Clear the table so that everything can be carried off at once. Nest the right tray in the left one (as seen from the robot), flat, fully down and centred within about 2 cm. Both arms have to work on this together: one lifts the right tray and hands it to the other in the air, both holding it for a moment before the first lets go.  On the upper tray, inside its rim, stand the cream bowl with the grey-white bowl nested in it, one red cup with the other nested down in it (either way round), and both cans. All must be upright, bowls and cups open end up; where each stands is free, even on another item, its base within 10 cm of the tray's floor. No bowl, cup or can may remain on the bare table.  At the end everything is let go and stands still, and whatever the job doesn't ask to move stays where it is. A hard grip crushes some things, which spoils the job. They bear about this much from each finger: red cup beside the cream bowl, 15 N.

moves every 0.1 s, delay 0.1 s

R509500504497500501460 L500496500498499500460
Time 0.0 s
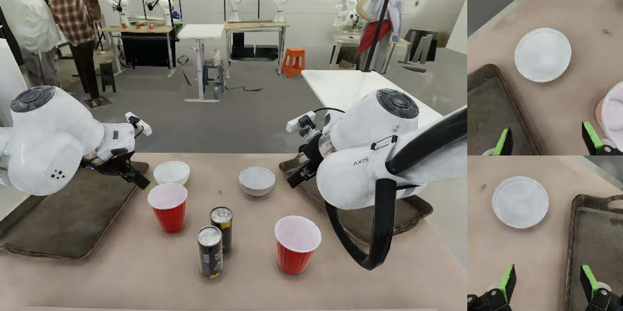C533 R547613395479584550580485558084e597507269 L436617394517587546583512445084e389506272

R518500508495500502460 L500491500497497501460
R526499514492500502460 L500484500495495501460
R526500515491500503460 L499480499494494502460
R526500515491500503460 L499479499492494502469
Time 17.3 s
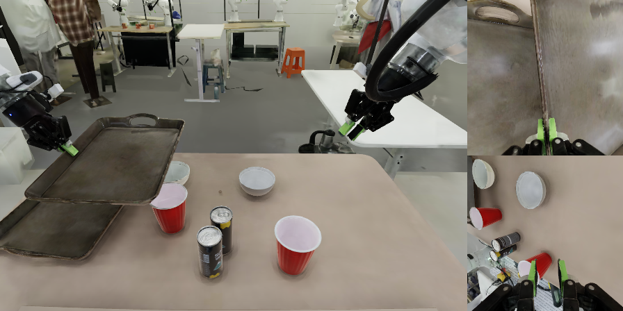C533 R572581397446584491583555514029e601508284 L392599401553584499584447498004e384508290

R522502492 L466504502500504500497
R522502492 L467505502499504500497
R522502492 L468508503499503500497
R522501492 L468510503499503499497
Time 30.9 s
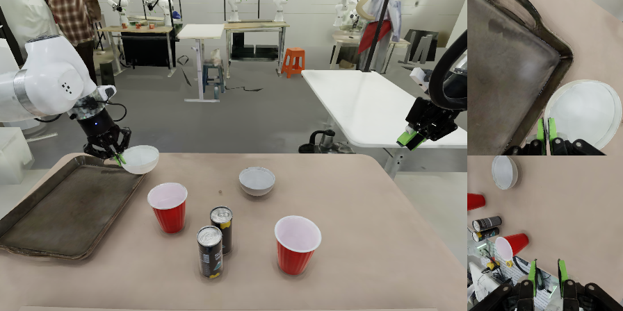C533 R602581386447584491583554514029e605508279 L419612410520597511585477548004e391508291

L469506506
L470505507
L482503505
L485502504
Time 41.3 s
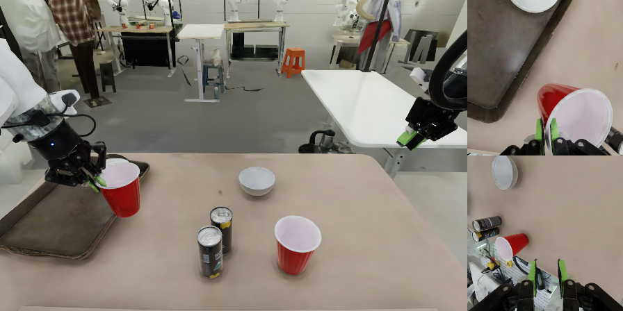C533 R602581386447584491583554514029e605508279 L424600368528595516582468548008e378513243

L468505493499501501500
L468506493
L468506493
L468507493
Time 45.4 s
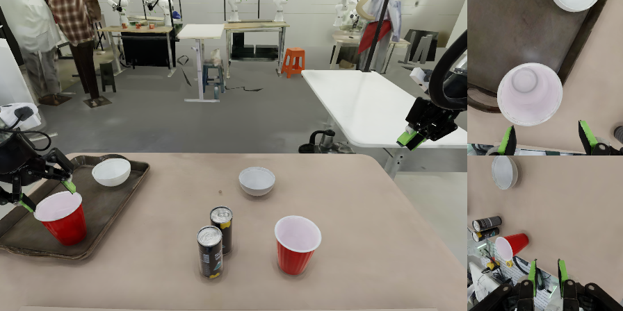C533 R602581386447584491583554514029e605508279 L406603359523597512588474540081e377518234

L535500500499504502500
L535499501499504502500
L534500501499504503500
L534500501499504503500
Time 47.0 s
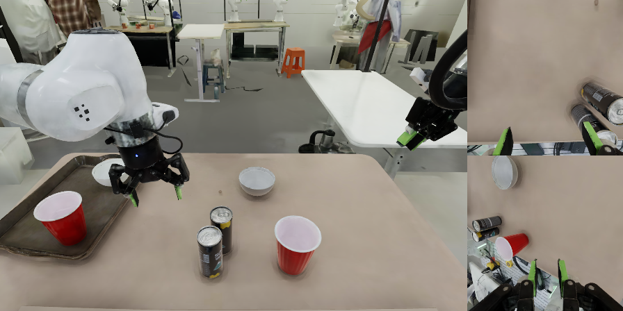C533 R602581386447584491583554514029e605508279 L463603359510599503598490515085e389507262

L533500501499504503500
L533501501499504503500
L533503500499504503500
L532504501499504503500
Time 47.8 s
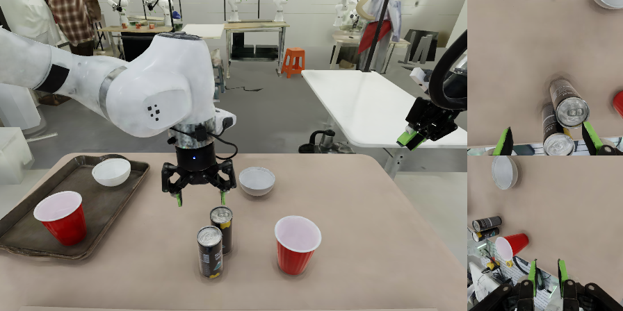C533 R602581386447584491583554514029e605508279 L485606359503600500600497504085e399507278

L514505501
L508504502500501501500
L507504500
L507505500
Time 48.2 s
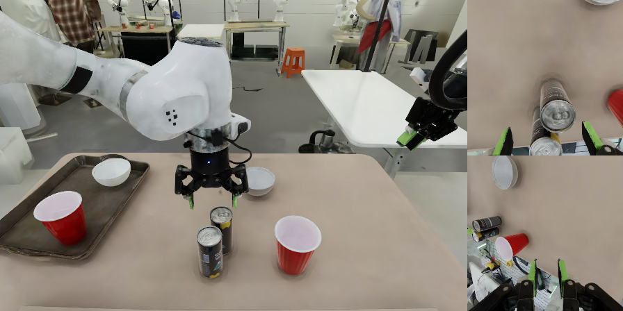C533 R602581386447584491583554514029e605508279 L491608359502600500600498502085e402508283

L507505501500501501500
L506504501
L507504500
L506504500
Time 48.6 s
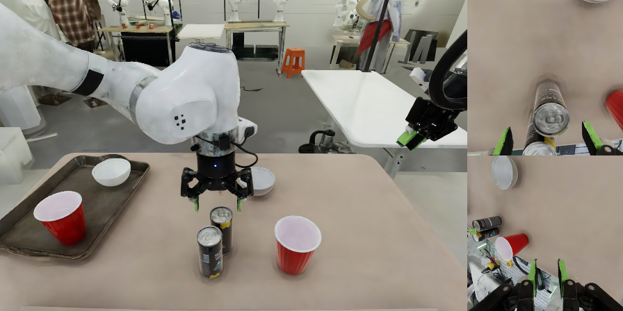C533 R602581386447584491583554514029e605508279 L493610359501600500600499500085e404508285

L504503501
L501501501
hold
hold
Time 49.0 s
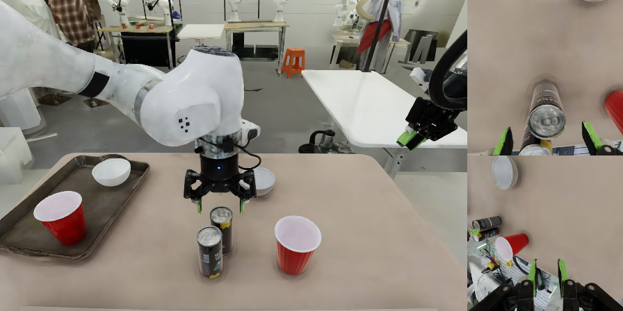C533 R602581386447584491583554514029e605508279 L494611359501600500600499500085e405509287

hold
L500508502500501501500
L501515503
L503518504
L502514502
L500509501
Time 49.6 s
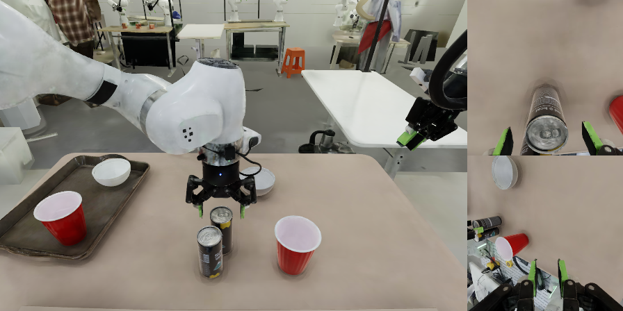C533 R602581386447584491583554514029e605508279 L495616360500600499600500499085e406510289

L500508500
L501508500
L501508500
L500508500
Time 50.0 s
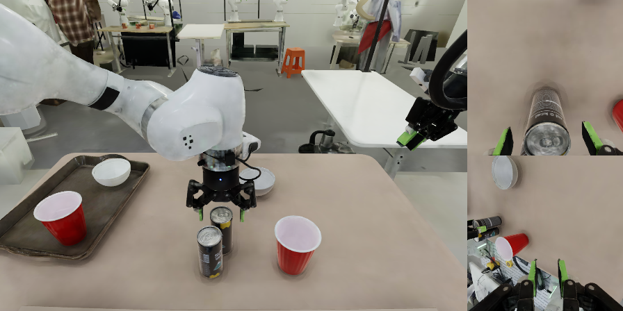C533 R602581386447584491583554514029e605508279 L495619360500600499600500499085e407510290

L500507500
L501504500500500500460
L501502500500500500460
L501501500500500500460
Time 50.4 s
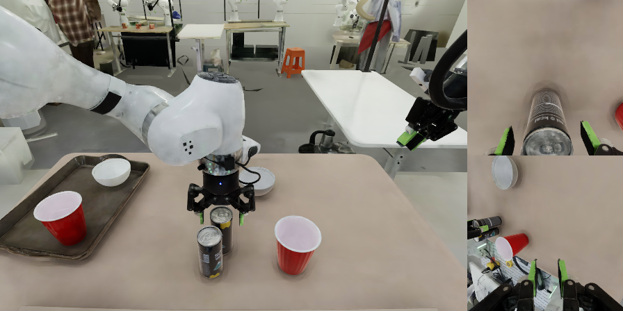C533 R602581386447584491583554514029e605508279 L495621360500600499600500499077e407510291

L501501500500499500460
L501500501500499500460
L501500501500500500460
L500500500500500500460
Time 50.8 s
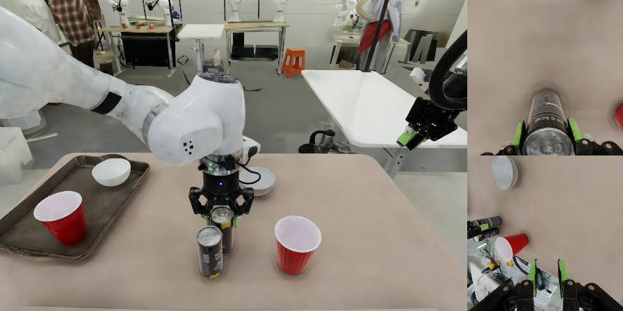C533 R602581386447584491583554514029e605508279 L495621360500600499600500500053e407510291

L500500500500500500460
hold
L496490501
L492479502
L481475505
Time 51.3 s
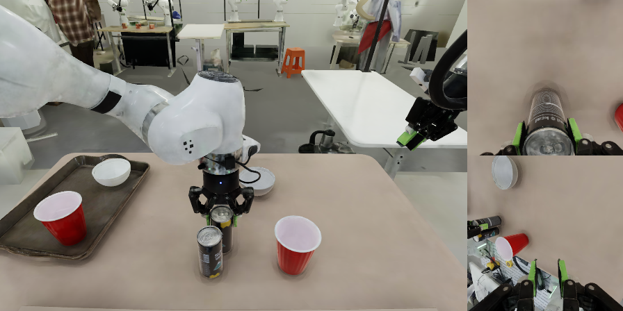C533 R602581386447584491583554514029e605508279 L494619360500600500600500500053e407510290

L472479507
L468487509
L469487508
L470485507
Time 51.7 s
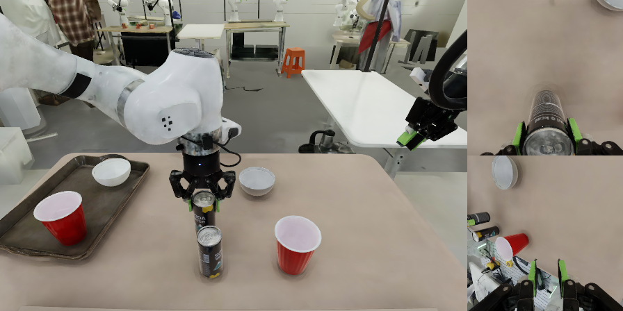C533 R602581386447584491583554514029e605508279 L483612364499600500600501500053e402508284

L468485507
L468486508
L469486508
L470485508
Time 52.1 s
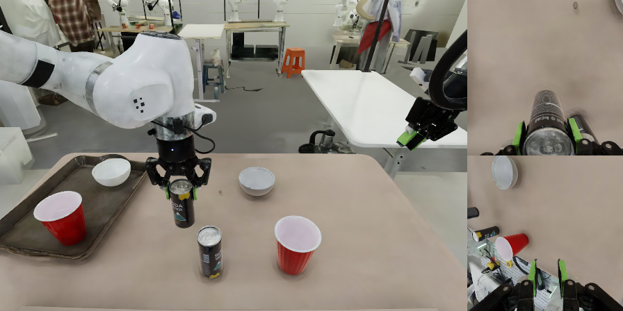C533 R602581386447584491583554514029e605508279 L470606368499600500600501500053e397507278

L469485508
L469486508
L469486508
L470486508
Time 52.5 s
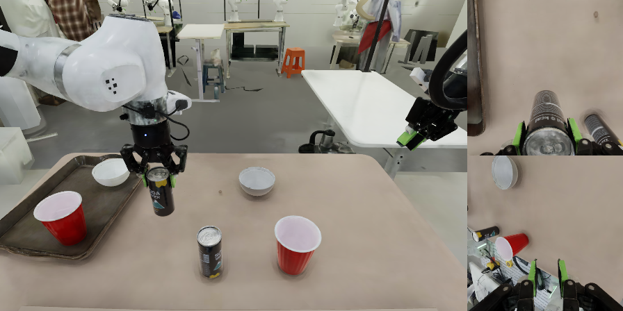C533 R602581386447584491583554514029e605508279 L457601372499600500600501500053e394506274

L469485508
L469486508
L469486508
L469486508
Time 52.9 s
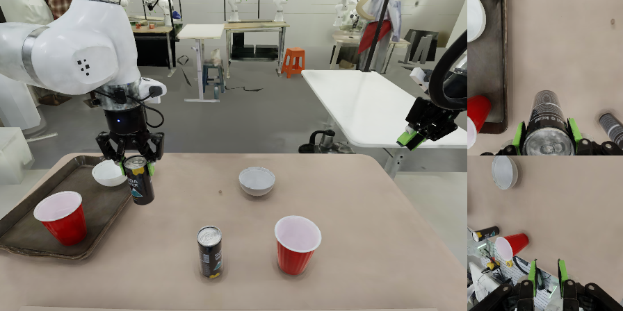C533 R602581386447584491583554514029e605508279 L444595376500600500600500500053e391506271

L469485508
L469485509
L469485509
L469485509
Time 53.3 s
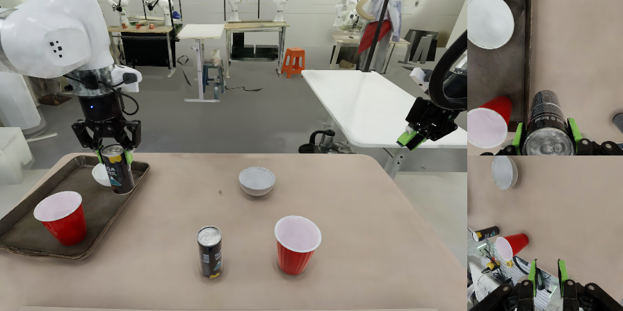C533 R602581386447584491583554514029e605508279 L431590380500600500600500500053e389506269

L469486509
L468487509
L468488509
L468490509
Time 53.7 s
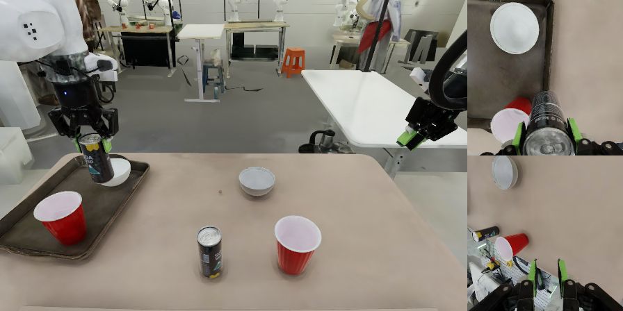C533 R602581386447584491583554514029e605508279 L418585384500600500600500500053e388506269

L468492509
L469501509
L469508510
L472516510
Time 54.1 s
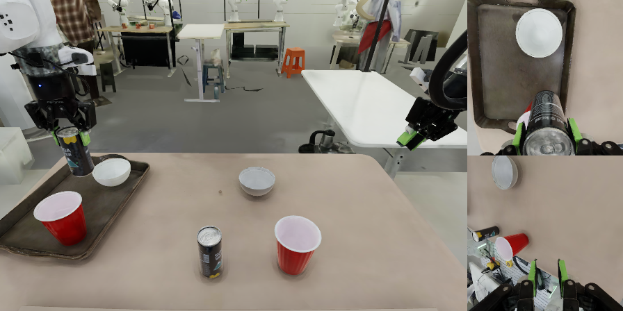C533 R602581386447584491583554514029e605508279 L404584388500600499600500500053e387506270

L473519509
L475521508
L475521508
L476522508
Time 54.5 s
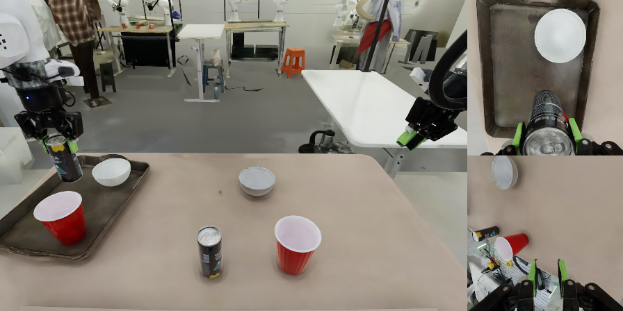C533 R602581386447584491583554514029e605508279 L393592392500600499600500500053e386506273

L477523508
L487513505
L489510504
L489509504
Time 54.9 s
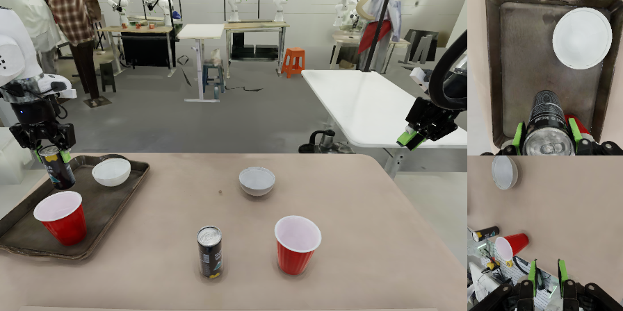C533 R602581386447584491583554514029e605508279 L385600394500600499600500500053e386506278

L485513505
L490511504
L495506503
L495504502
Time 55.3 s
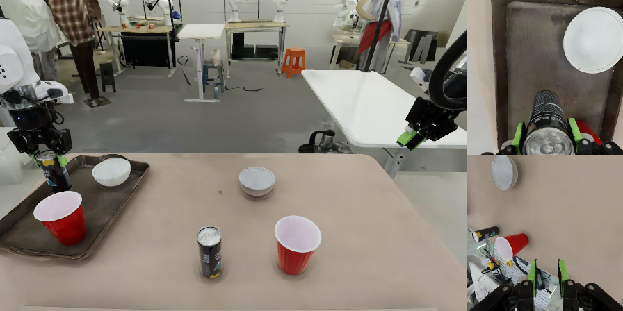C533 R602581386447584491583554514029e605508279 L381605396499600499600501500053e386507280

L493505502
L495505502
L496504502
L495504502
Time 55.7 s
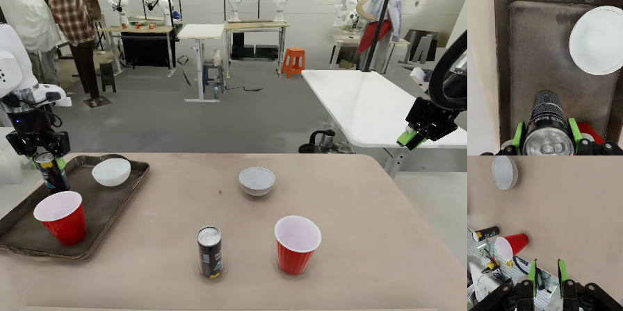C533 R602581386447584491583554514029e605508279 L378607396499600499600501500053e386507282

L495504502
L498502501
hold
hold
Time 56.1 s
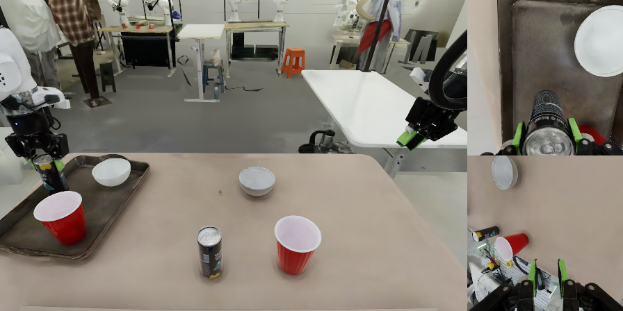C533 R602581386447584491583554514029e605508279 L377609397499600499600501500053e386507283

hold
hold
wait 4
L500508500
L500516500
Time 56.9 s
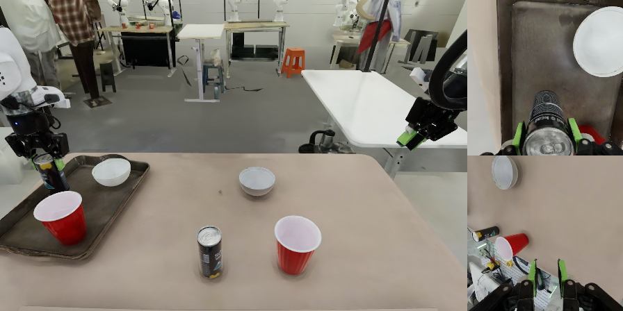C533 R602581386447584491583554514029e605508279 L377609397500600499600500500053e386507283

L500522501
L500521502
L500514501
L499509501
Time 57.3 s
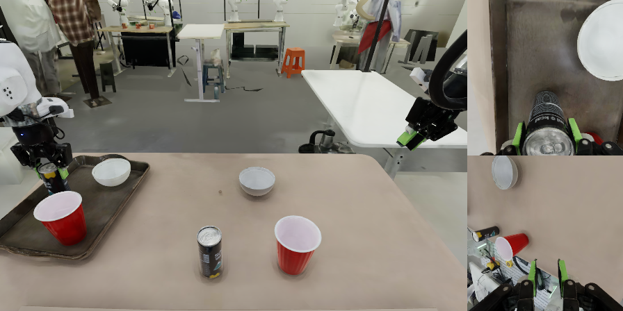C533 R602581386447584491583554514029e605508279 L377617396500600499600500500053e386507285

L499504501500500500522
L499502501500500500522
L500501501500500500522
L500502501500500500515
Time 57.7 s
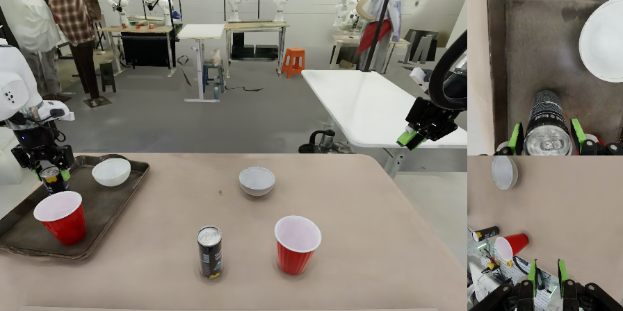C533 R602581386447584491583554514029e605508279 L377618397500600499600500500065e386507286

L500490500500500500506
L500478500
L505463498
L510458496500501500500
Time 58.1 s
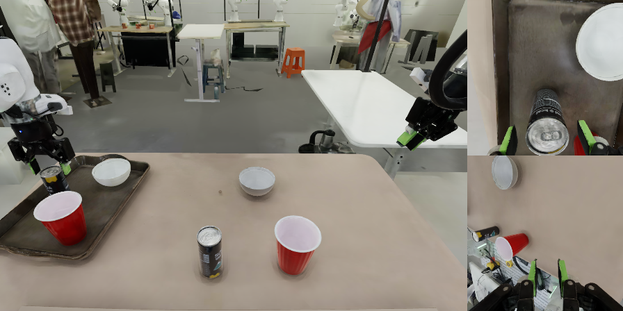C533 R602581386447584491583554514029e605508279 L377612397500600500600500500076e386507284

L521474492499501499460
L529490489499501499460
L534502489499501499460
L534500490500500499466
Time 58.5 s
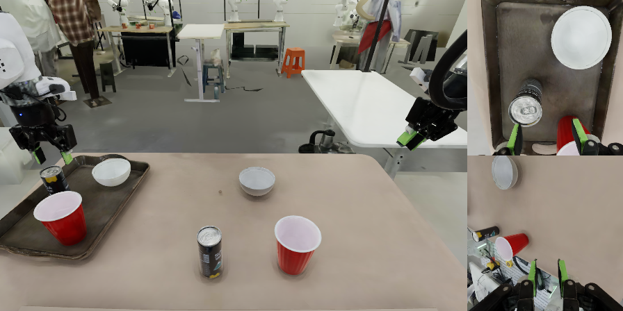C533 R602581386447584491583554514029e605508279 L387602394502600499600498498058e386506277

L532499489500500499476
L532501488500501499486
L533501488500501499495
L533501489
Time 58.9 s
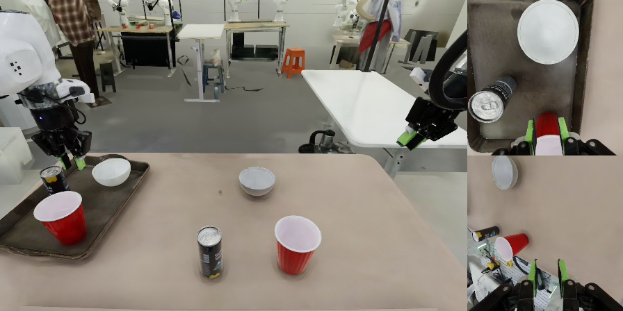C533 R602581386447584491583554514029e605508279 L401602389503600499600497496028e387506274

L532501489500501498500
L533501489
L532501489
L533500489500501499500
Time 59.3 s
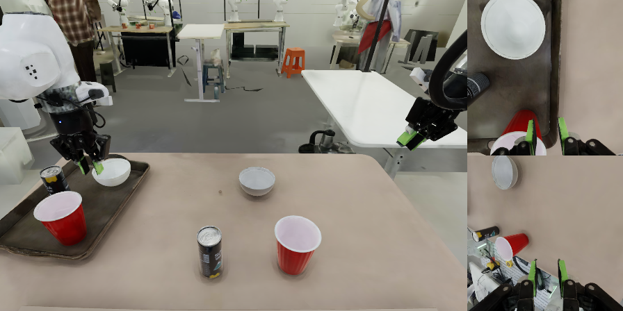C533 R602581386447584491583554514029e605508279 L415602385505600499600495495028e387506271

L533501489
L531501490500500498500
L533501489
L533501489500501499500
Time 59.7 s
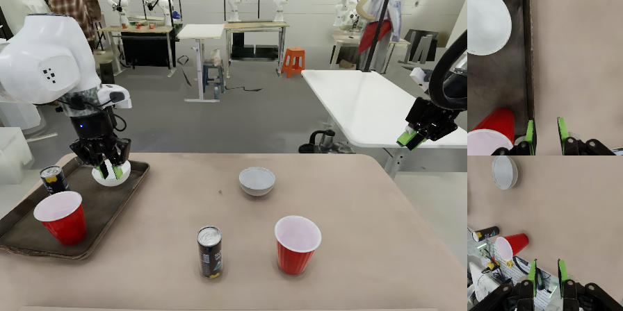C533 R602581386447584491583554514029e605508279 L429602380507600499600493494028e388506270

L533501489500501499500
L532501490500501498500
L532501491
L533502491500501499500
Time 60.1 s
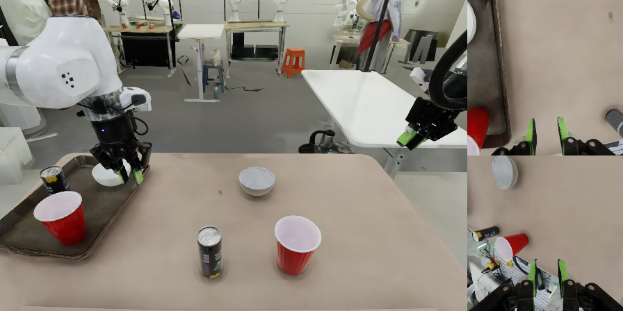C533 R602581386447584491583554514029e605508279 L442602376509600499599491492028e389506270

L534501491
L534501490500500498500
L533501490
L533501490500501499500
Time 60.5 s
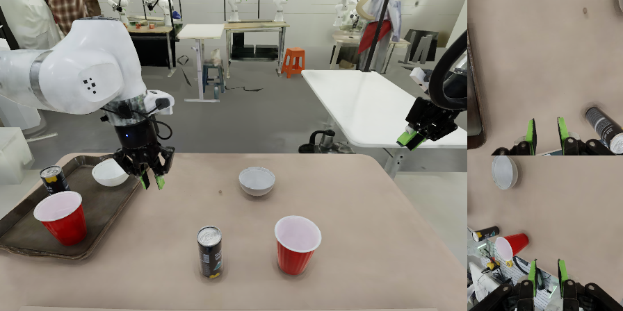C533 R602581386447584491583554514029e605508279 L457602371511599499599489491028e391506271

L533501491500501499500
L534501491499501498500
L533501491
L534501491500501499500
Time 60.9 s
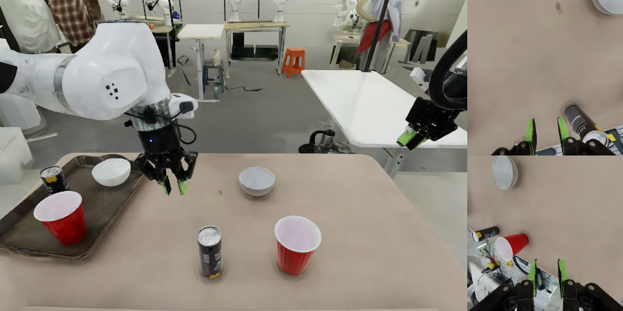C533 R602581386447584491583554514029e605508279 L470602367513599498598486489028e394506273

L534501491
L533502490500501499500
L533502491
L534502491500500498500
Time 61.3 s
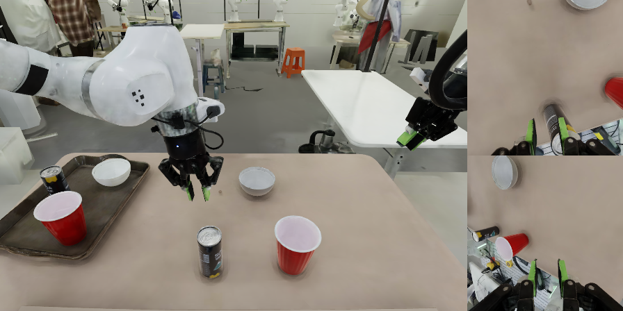C533 R602581386447584491583554514029e605508279 L484602362515599498598485487028e397507277

L533503491500501498500
L533504490
L533505490
L534506491500501499500
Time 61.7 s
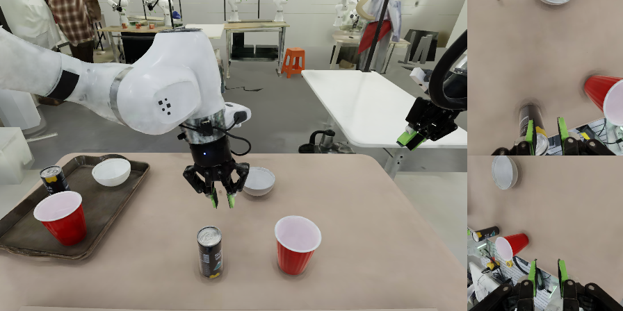C533 R602581386447584491583554514029e605508279 L498603358517598497597483486028e401507281

L533507492
L531507492500501499500
L519504496
L516504497
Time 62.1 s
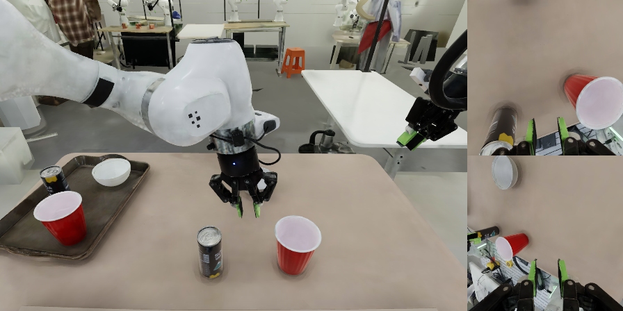C533 R602581386447584491583554514029e605508279 L511605354519598496597481484028e406509286

L515504497
L520506494500500499500
L514505497
L509503499
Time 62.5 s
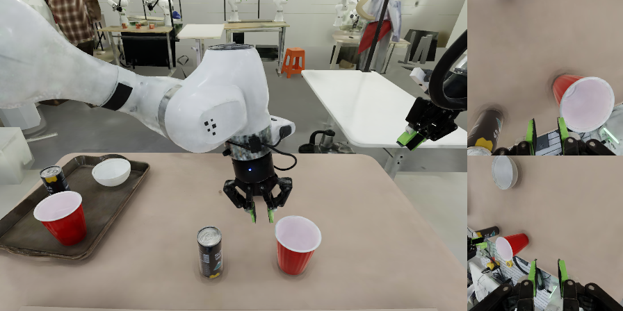C533 R602581386447584491583554514029e605508279 L518607352520598496597480484028e409510289

L509503498
L509504498
L507504499500501500500
L507502499
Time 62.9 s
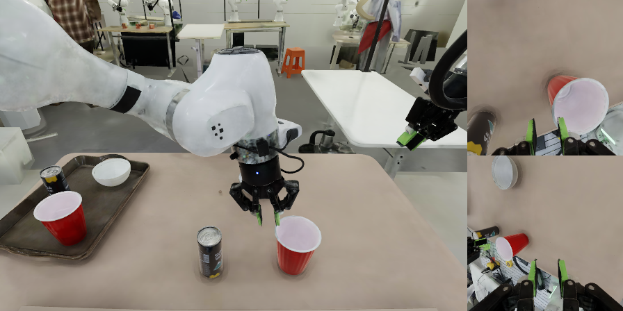C533 R602581386447584491583554514029e605508279 L521608351520598496596479484028e411511291

L508502498
L508503499
L504503500
L501502501
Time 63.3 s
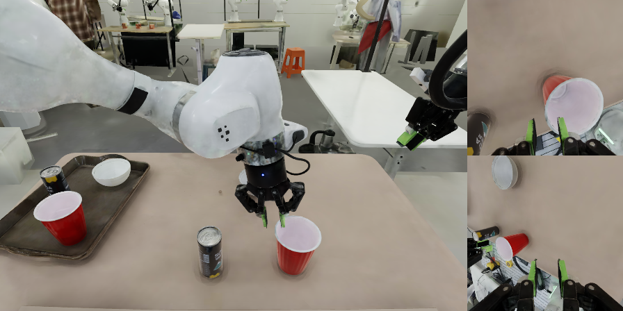C533 R602581386447584491583554514029e605508279 L524608350520598496596479483028e412512292

hold
hold
L502510501
L504519500
L506525500
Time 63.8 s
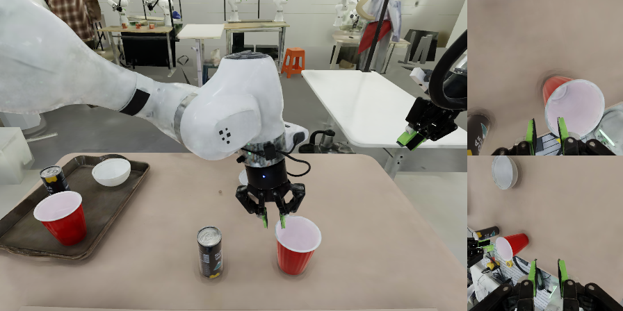C533 R602581386447584491583554514029e605508279 L524610350520598496596479483028e413512293

L506523501
L504514501
L503510500
L501504500500500500479
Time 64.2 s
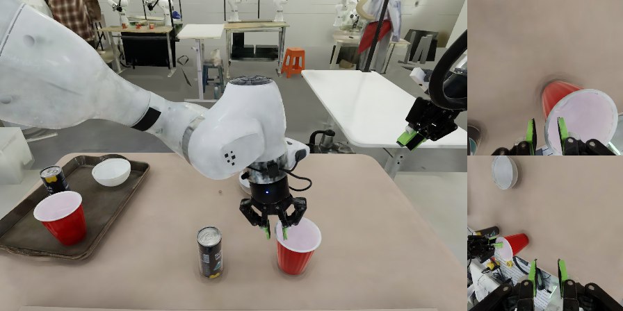C533 R602581386447584491583554514029e605508279 L526618350520598496596479483028e415514296

L500502500500500500479
L500501501500500500483
L500501500500500500493
L501501500499500494500
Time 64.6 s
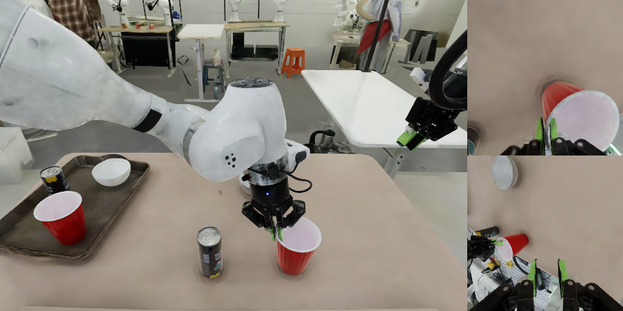C533 R602581386447584491583554514029e605508279 L526619350520598496596479483007e415514296

L501501500498500488500
L498500499498500487500
L498498498498500489500
L502492497498500492500
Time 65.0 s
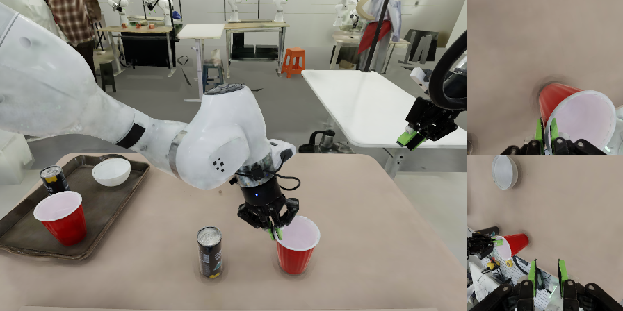C533 R602581386447584491583554514029e605508279 L526619351534594494592466484008e413513295

L500491499499500495500
L499482499500500500500
L500476498500500503500
L499475499501500505500
